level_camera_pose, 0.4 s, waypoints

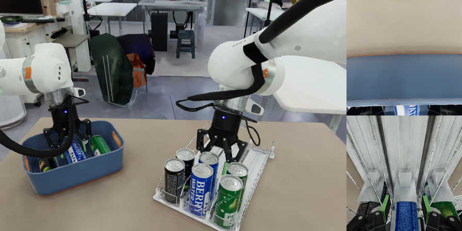R 126 480 562, -21 90 -37, 86 -1 -51, 54. L -313 534 689, 12 97 -21, 86 0 51, 66. Camera 562, 1 49 87, 100 -3 0
R531620390479590463586499449054 L422633422512597479586500551066

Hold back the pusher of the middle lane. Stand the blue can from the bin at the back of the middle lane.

R529623388478591464586500449054 L422633422512597479586500550025
